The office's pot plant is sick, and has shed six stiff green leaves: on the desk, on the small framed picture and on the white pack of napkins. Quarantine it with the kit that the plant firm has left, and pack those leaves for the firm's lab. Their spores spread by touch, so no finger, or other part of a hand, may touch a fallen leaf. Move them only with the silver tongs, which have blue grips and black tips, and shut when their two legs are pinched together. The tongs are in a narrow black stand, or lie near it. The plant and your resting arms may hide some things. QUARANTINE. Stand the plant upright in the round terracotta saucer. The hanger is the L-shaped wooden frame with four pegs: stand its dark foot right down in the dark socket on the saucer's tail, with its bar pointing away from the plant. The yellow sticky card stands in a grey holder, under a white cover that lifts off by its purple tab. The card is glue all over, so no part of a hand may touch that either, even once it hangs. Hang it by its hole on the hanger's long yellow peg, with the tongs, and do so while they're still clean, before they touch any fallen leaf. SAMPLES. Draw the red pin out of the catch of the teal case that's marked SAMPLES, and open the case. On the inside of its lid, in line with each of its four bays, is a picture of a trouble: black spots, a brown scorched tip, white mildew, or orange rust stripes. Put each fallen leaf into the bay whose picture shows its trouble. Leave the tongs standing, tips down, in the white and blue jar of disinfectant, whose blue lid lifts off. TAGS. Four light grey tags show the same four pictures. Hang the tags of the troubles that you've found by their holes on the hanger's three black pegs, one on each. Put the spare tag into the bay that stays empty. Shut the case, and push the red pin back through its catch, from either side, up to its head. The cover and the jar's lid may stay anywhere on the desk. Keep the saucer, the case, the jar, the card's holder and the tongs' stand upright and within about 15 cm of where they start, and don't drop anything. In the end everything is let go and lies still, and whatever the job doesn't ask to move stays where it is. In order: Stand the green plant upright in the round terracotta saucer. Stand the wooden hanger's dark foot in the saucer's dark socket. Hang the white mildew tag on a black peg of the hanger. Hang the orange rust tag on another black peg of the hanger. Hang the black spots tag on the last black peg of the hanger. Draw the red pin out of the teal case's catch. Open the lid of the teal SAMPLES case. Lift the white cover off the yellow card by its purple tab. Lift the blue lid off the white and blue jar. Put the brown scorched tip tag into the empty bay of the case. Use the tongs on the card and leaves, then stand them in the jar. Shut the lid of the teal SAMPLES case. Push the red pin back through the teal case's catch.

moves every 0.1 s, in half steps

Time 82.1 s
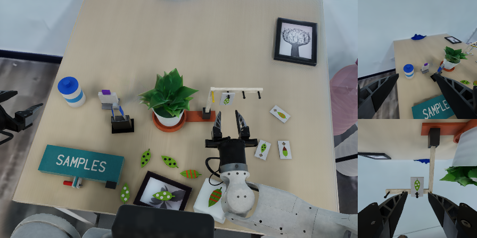C564 R536705355498499600400497498045e601671260 L403677349538557573589498455080e387670230

R499500492
hold
hold
hold
R514516505488496497500
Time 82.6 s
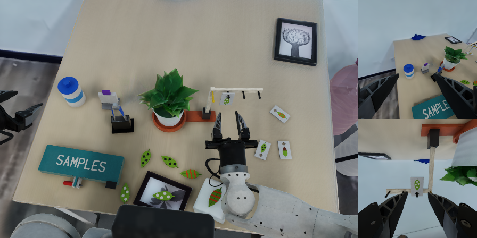C564 R536706355497501600400497497045e602670259 L403677349538557573589498455080e387670230

R531532509475492494500
R549530514471490488500
R553528516469486487500
R556524517469486487500
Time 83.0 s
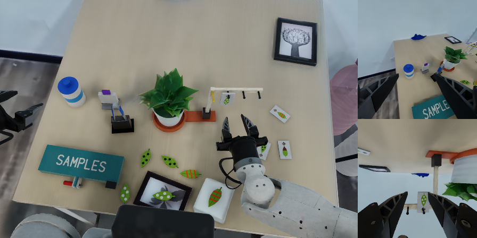C564 R544715356488525596401502487045e608661255 L403677349538557573589498455080e387670230

R558522519469488487500
R556518519471486486500
R558516521473486484500
R560516523472486482505
